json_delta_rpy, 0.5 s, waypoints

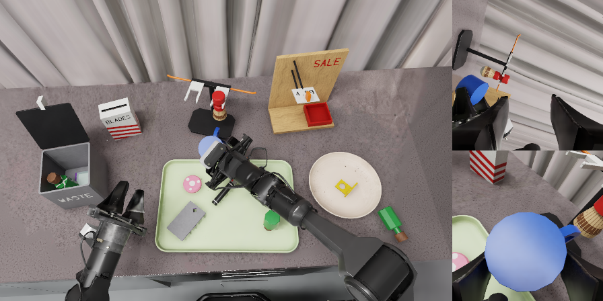R 399 26 107, 69 54 -49, 71 -64 30, 66. L 258 201 207, 96 -29 4, 7 38 92, 44. Camera 17 -8 848, 46 0 -89, -3 -100 -2

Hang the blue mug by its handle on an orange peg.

{"right": {"position": {"x": 61.9, "y": -122.1, "z": 23.1}, "rotation": {"roll": -13.8, "pitch": -33.8, "yaw": 6.6}, "grip": 0.55}, "left": {"position": {"x": -0.1, "y": -0.2, "z": -0.3}, "rotation": {"roll": 0.0, "pitch": 0.1, "yaw": -0.1}, "grip": 0.45}}
